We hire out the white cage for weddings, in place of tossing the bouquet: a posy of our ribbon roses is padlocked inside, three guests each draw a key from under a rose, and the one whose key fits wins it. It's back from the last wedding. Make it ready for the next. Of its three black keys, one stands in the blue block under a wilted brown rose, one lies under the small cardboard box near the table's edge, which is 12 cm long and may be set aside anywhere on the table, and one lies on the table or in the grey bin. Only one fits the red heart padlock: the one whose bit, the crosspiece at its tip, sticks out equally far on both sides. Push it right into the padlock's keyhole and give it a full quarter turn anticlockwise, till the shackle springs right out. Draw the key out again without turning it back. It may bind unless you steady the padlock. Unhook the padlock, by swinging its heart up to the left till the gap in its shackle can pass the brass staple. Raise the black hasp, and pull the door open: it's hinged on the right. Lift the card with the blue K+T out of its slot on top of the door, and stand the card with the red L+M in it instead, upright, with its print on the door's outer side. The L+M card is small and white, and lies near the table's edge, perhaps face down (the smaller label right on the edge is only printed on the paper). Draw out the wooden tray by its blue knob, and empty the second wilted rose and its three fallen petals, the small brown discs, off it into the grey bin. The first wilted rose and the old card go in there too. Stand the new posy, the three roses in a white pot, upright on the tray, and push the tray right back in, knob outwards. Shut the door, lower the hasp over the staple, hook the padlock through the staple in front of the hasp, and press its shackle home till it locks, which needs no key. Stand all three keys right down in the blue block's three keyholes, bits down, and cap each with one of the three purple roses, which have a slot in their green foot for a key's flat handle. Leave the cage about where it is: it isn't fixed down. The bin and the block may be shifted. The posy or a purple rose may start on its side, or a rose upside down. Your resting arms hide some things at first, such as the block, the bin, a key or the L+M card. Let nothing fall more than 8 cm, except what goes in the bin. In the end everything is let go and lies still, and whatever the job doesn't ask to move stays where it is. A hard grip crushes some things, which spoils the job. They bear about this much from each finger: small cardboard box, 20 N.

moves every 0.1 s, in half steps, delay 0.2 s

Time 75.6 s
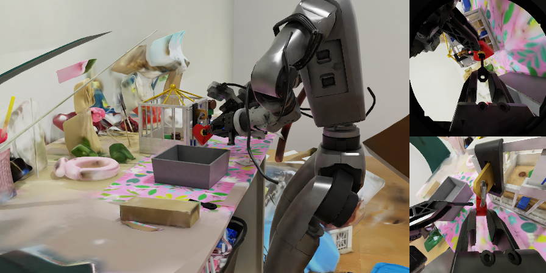C513 R504574564429550450470544585016e573540609 L505568550432530567496589455017e531529488

L496498501
L496498501
L494498501
L495498503
L495498503
L495498503
L493498504
L493498504
L495498503
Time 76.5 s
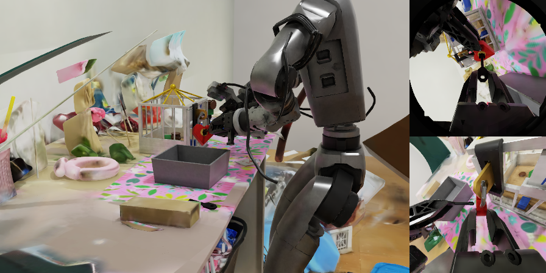C513 R504574564429550450470544585016e573540609 L505568550432530567495589455017e531529488

L494500501
L494498501
L494498501
L496498501
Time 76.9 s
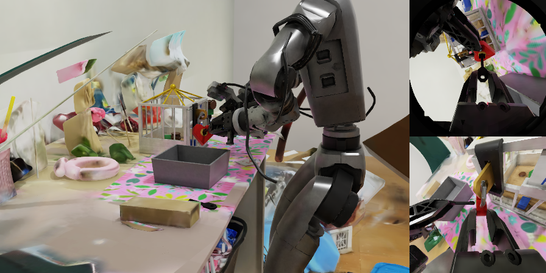C513 R504574564429550450470544585016e573540609 L504568551432530567495589455017e531529489

L496498501
L496498501
L496500501
L496498501
L496500501
L496498501
L496498501
L496498501
L496500501
L494500501
L495500503
L495500503
L495500505
L495502503
L495502505
L495502505
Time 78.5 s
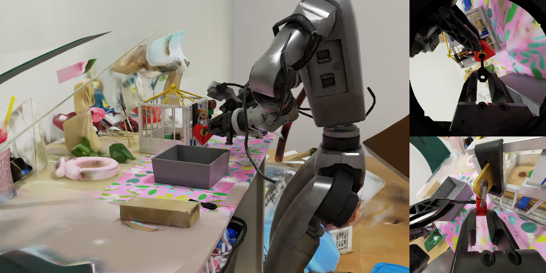C513 R504574564429550450470544585016e573540609 L504568551432530567495589455017e531529489

L495502507
L494504508
L493502506
L495500503
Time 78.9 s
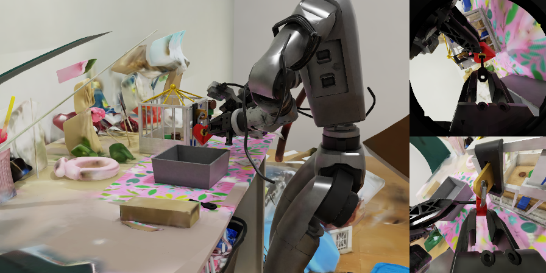C513 R504574564429550450470544585016e573540609 L504569552432530567495589455017e530530490

L496500501
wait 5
L497500505500496498490
L496502509499494494490
L496504511501492494490
